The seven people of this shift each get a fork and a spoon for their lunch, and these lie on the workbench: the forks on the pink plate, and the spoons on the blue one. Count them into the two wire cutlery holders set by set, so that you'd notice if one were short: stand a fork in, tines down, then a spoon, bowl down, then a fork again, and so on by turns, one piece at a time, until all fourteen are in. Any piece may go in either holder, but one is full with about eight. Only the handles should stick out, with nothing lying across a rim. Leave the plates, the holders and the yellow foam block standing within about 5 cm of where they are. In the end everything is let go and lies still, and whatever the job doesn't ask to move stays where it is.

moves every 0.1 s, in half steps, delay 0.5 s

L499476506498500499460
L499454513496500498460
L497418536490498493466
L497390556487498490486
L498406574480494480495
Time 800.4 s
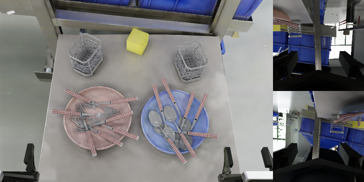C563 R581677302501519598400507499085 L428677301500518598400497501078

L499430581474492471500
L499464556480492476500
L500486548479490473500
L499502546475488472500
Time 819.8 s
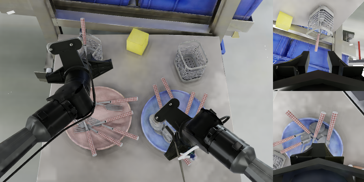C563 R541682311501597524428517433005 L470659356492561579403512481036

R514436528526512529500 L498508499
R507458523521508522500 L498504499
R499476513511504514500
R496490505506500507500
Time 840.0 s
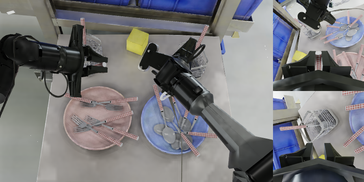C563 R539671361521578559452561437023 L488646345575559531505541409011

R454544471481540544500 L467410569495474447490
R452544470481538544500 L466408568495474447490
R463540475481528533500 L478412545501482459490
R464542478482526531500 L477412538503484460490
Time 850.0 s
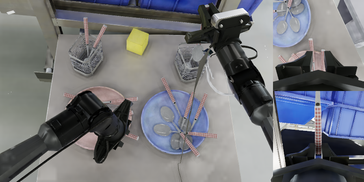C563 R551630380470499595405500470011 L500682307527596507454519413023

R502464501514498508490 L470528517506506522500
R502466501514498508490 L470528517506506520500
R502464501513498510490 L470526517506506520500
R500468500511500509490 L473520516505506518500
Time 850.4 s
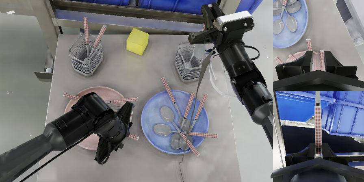C563 R553630380469496595405501469011 L499683306525597506453518413023

R501476503508500508490 L479514513505504513500
R501484503505500504490 L486508507505504509500
R500492500 L491502505
R500498500 L495502502
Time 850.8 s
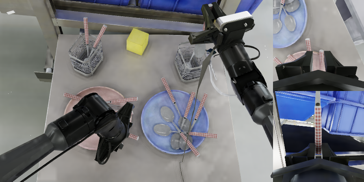C563 R553629380468493595405501468011 L499685307523597507452517414023

hold
hold
hold
hold
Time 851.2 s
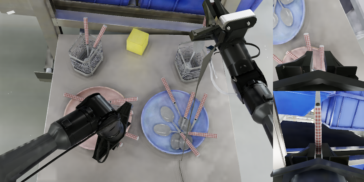C563 R553626380469489594405499468011 L496687309517598509450516415023

R500530500 L502518501496500505500
R500558500 L502538501491500509500
R503584499 L503544499491500511500
R505598498 L502538501491500509500
R506596496 L502530501492500508500
R508590492 L500526500495500507500
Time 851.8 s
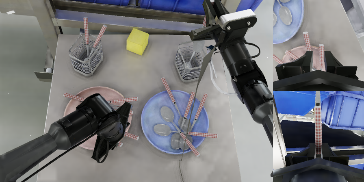C563 R553626380468489594405499468011 L496687308517598508450516415023

R508588492 L500522500496500505500
R508568492 L502516501
R508558492 L502516501497498501500
R506550492 L501516503497498503500
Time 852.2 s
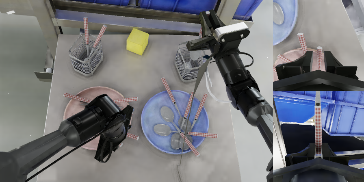C563 R553642380468490594405498468011 L496695308510599503449507415023

R503534493 L500516500
R502522495 L500514500
R502510495503502499522 L499508502
R501506494503502499522 L499504502
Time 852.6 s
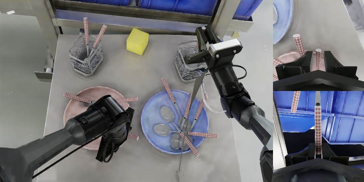C563 R554654379468490594405498468011 L496698308508600501448505415023

R505496478501500498516 L500504500500498500478
R507488464 L500502500498498499478
R511470446495500498500 L498502499497498501490
R510454437491500496500 L498502499497498501490
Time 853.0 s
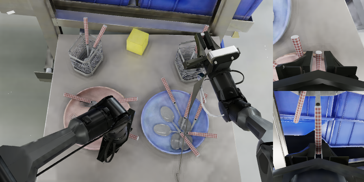C563 R555657379468489594405498468016 L496699308507600500448504415023

R503482449478502490500 L498480499499498493490
R498518464465506485500 L498456499498498484490
R493550475458506481505 L501428503498496471490
R491562476455506482505 L505408504497494462490
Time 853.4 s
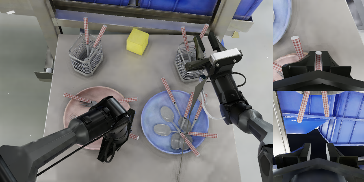C563 R557655376470488595405499470032 L496699308507600500448504415011

R491550481467504485500 L507422503499494467490
R490548478467502485500 L514424517500486465490
R490546474465502485500 L521422536501476463490
R492536479473502488500 L521436531502480470490
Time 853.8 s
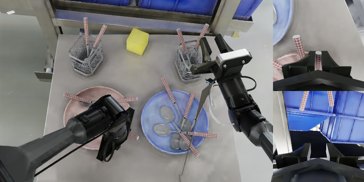C563 R558651369472501596404500472034 L496696309513599500449507414011

R491538472471500487500 L520432539503476469490
R489542465467500485500 L518424547505472465490
R490536469473498486500 L519432541505474469490
R490540463472498485500 L518426549506472466490
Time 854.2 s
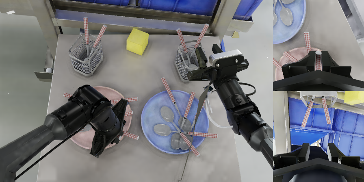C563 R557658366475521595403502474036 L496686311528596501457513411011

R489542456467496485500 L519420556507468464490
R491538461471496487500 L519424550506472466490
R490538454469496486500 L517418556507470464490
R490540448467494485500 L513410560509470460490
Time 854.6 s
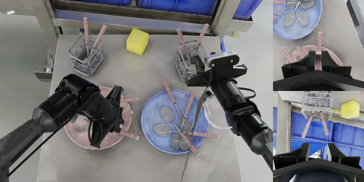C563 R556663362478536591403503475036 L497679317538592505469518406011

R491538450469496486500 L512414556508472462490
R493540447469494486500 L509408559509472460490
R495540441467494485500 L506402562509472460490
R495540441467494485500 L506402560511472461490
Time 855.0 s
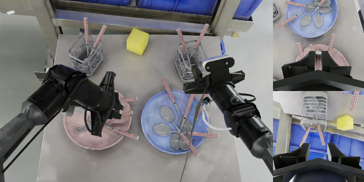C563 R555667357479548585404504474036 L497673324547588511484521404011

R495538437465492485500 L503398563512474459490
R497540433465490485500 L497398566510474458490
R498540431465490485500 L494394567511474457490
R499540428465490485500 L492396568511474457490
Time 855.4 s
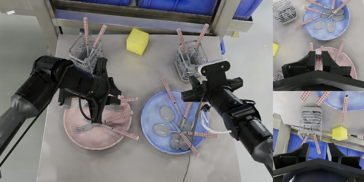C563 R553670350480561577404505472036 L496665332556581519499523403011

R498538425463490484500 L487396569511476457490
R500538421462488483500 L484392570511476455490
R503534440469490486500 L493410551512482464490
R505532434469490486500 L490414552510482463490
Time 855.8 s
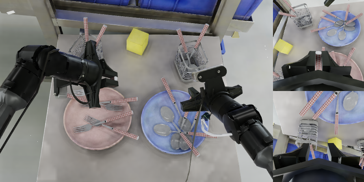C563 R552673341481573566405504468036 L493654342564571529516525404011

R505534424465488485500 L484414561510480458490
R505534419463488484500 L482410564509478456490
R507536411460486482500 L473410571509474454490
R509538406456486481500 L467410575508474451490
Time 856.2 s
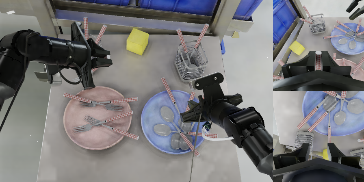C563 R551675332481581556407504464036 L489646350569562537529523407011

R510538408458486481500 L470412568509476454490
R511542411460486482500 L466416566507474455490
R514546414462486483500 L464418563509474456490
R514550419462486483500 L466418557508476458490
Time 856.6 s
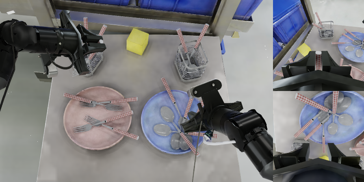C563 R551675324482586547408502460036 L485642358573554542539519410011

R517550427463488484500 L473420545508480462490
R518552440468490484500 L478422536509482465490
R516552448472492485500 L481424529510484467490
R517550453473492486500 L482424525509486469490
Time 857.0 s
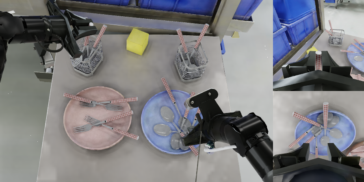C563 R550677314482592534411500454036 L478639370574543551553510415011

R517550457475494487500 L484426521510488472490
R516546459478494486500 L487424518510488474490
R515546461478494486500 L489424515511488474490
R514544463478494486500 L489424515512488473490
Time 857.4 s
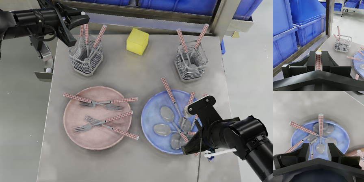C563 R550679310483594529412499452036 L475639375574538555558504419011

R516544463477496488500 L487424514512488473490
R518544464478496486500 L490426513511490474490
R517542466478496486500 L494430508512492479490
R515540465480494487500 L498430504511492481490
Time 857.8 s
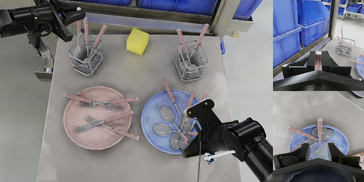C563 R550681309483595527413498451036 L472638378574536557561501421011

R517538466480496487500 L500426500513494480490
R517538466478496486500 L500424500513494480490
R517536466478496486500 L500426500513494482490
R516532468479496488500 L501434498512494483490
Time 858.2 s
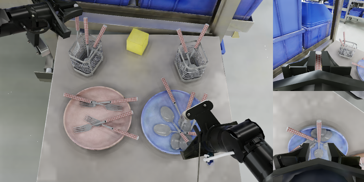C563 R550682308483595527413498451036 L471638380573534559563499422011

R513522475484498491500 L502448496507496488490
R509512484492498494500 L502466496504498491490
R505506493 L502486496
R503502497
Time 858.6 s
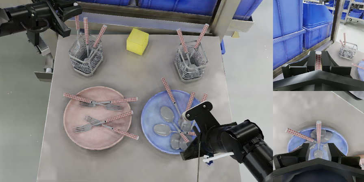C563 R550684307484596524413498450036 L471636381573530561564498423011

hold
L499506502
L500506500
L500506500
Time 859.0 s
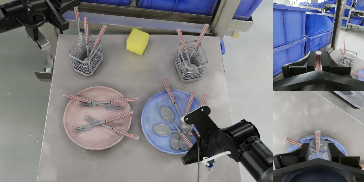C563 R552686304487597518414498450036 L471629381574524563565498424011

L500506500
L500506500
L499504502
hold
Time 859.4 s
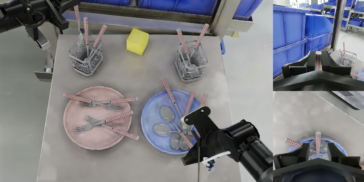C563 R552687304487598518414498450036 L471629381574524563565498424011

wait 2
R499522502 L500530500
R498542505 L500560500
R496546509 L501582498
R494538513 L504586495
R494530513 L506580492
R493526510 L507576488504504500490
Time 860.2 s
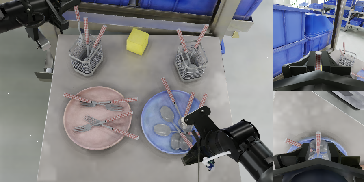C563 R552687304488598517414498450036 L471630380574524563566497425011

R494524508 L511576485504506500490
R494516508 L514560484504506500490
R494514508 L514550484504508500490
R495514507 L516546483503508499490
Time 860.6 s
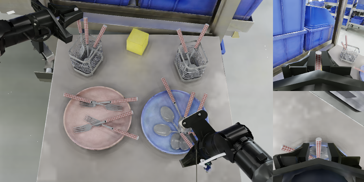C563 R552695304488598516414498450036 L470645380573525564567496426011

R495514507 L518532484503510499490
R495512507 L518524484501512498490
R495506507 L520512485501512498522
R495502507 L520508485501512498522
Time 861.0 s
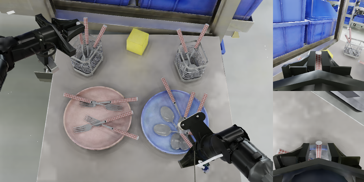C563 R552698305488598517414498450036 L470657380571525566569498427011

R496502505503500503464 L506492472500512496517
R496502505501500503464 L490478458499514497500
R496500505501500503479 L489462445503518503500
R496500505501500503490 L494450434509524510500
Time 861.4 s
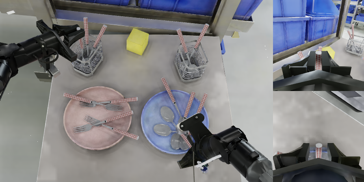C563 R552700305488598517414498450036 L469661380570525567569499428015

R496482505498500499490 L521470433514534522500
R496466505495500498490 L541494437518540528500
R497438503492500494490 L552512447520542533500
R500418500488500493490 L557516451524542535500
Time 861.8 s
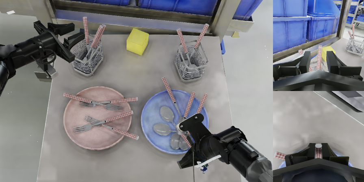C563 R552700305488598517414499449011 L465657377569525568570501429032

R503436497490502493490 L548510460517534525500
R509444510500490491490 L546510461518534523500
R511450525508480486490 L546512459519536526500
R510450537515470485490 L553518455524542530500
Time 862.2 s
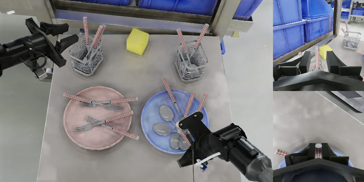C563 R551697306489598515414498448011 L466655371573529562561514422032

R510452542518466484490 L553520454527544534500
R510456542518466484490 L551520455527544534500
R512456542519466482490 L549522454527544534500
R511456544521466483490 L546524455527544534500
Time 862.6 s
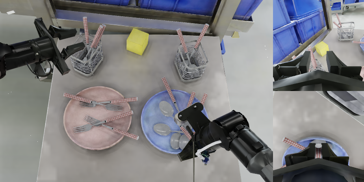C563 R551687308492599513417500445011 L470657368575534556548530418032

R511454544521466483490 L544526454527544532500
R510452546522466481490 L542524455527544532500
R509450548523466482490 L539524456526546531500
R509450550524468480490 L537524455526546531500
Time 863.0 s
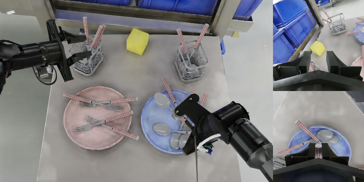C563 R551682314496598521429512431011 L476660364578540548527548417032

R507448549526468481490 L535526454526546531500
R505444553526468481490 L533532455526546531500
R505442553528468482490 L529532458526546531500
R503440552529468480490 L529530460528546530500
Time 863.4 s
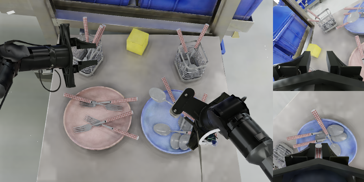C563 R552677320499596529445524420011 L481663360579546540504562422032

R504438550529468480490 L527532459526546529500
R504436550528468477490 L524532460526546529500
R504432550528468477490 L521532461526546529500
R505432548528470477490 L521532463526546529500
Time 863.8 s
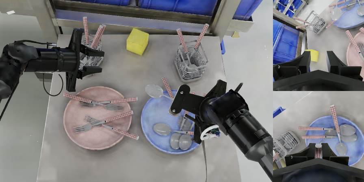C563 R552672326502593537463536414011 L484665355579552532479572433032

R506430546529470478490 L519534462526546529500
R506428546528470475490 L518534464526546529500
R504426545529470474490 L515532465526546529500
R505424544529470474490 L514532464526548529500
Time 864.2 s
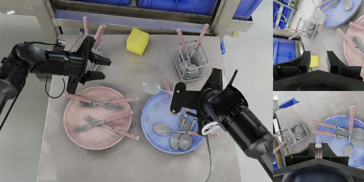C563 R552667332505589546484546413011 L487668351577559525458576451032

R506424542529470474490 L511532465526548529500
R505422539529472474490 L510532467526548529500
R505422537528472471490 L507532468525548528500
R506420536528472471490 L507530470525548528500
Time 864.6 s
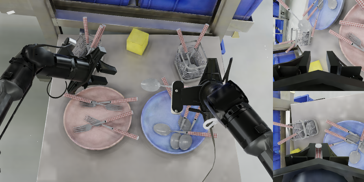C563 R552660338507583555507555417011 L490671347573566518439575476032

R506420536529472469490 L506532472525548528500
R505418533527474468490 L503532473525548528500
R506418531527474468490 L502532475525548528500
R508418527525474467490 L500532476525548528500
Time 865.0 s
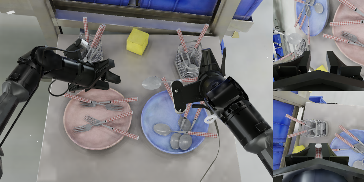C563 R552655342508578562526558423011 L492673344569571514429570497032

R508420526525474467490 L500532476524550530500
R508420526526476466490 L499534478524550530500
R508420527526476466490 L498532479524550530500
R510420533525478463490 L496534481525548528500
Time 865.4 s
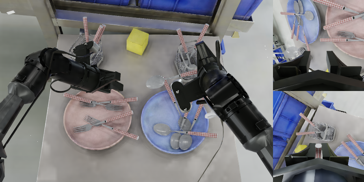C563 R552650346510573568546557432011 L493674341564577509424560523032

R509420535525478463490 L495534482525548528500
R511420540524482460490 L494532484524550530500
R512420542524484460490 L491532485522550529500
R512420547523486458490 L490532487522550529500
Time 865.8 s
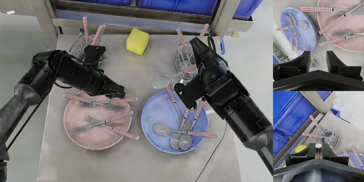C563 R553645349512567573564551443011 L495675338557582507426547548032

R513422550523486458490 L490532489522550529500
R515424555522490455490 L491536490521550531500
R518424558522492455490 L491538490520550533500
R521424557523496458490 L491542491517548531500
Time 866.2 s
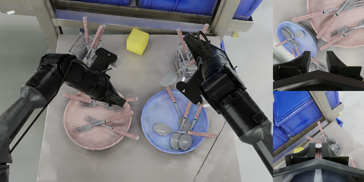C563 R553641354515562577579539453011 L495677336550587506435533569032

R524426550521498461490 L489542495513544530500
R528428541521500468490 L488540497512538527500
R529428524519502476490 L487534499507526523500
R531428518520502480490 L487534501504520519500
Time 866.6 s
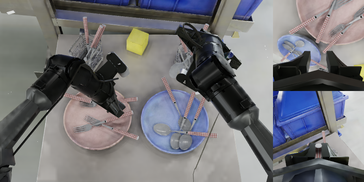C563 R552638364521556580589522461011 L496678334542591505451518585032

R531426514520504480490 L487538501501518518500
R533426515519504482490 L487540501500518520500
R532426512519504482490 L487538499500516520500
R533426510519504482490 L487536499501516518500
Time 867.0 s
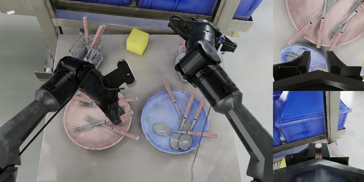C563 R551639372527551582593508464011 L497682333535594504466509594032

R534424508521504483490 L487536499501516518500
R534422506521506483490 L487536501501516518500
R534420502519506487490 L487532501501512518500
R535420496520504489490 L485526500502510516500
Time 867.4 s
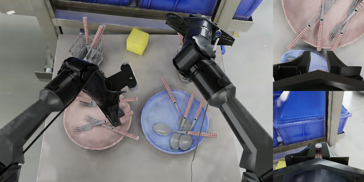C563 R551639375529549582594504465011 L497684333533594502470509595032

R535420491519504491490 L484520502502510514500
R533420489518504493490 L484518502501508513500
R531420490518504493490 L484518502501508513500
R531420490518504493490 L484518502501508513500
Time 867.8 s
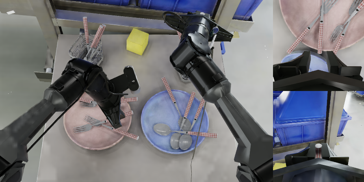C563 R551640378531548582594499465011 L498687332531595500473508596032

R529428489518504493490 L487516501501508512500
R524444491513504495490 L491510500501506507500
R513468495508502497490 L496504500
R505490498
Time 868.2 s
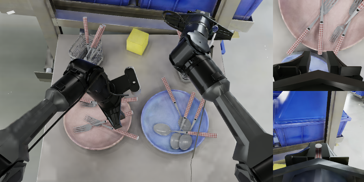C563 R552639379532547582594498465011 L498687333530596501473508596032

hold
R497504501
R497506501
R497506501
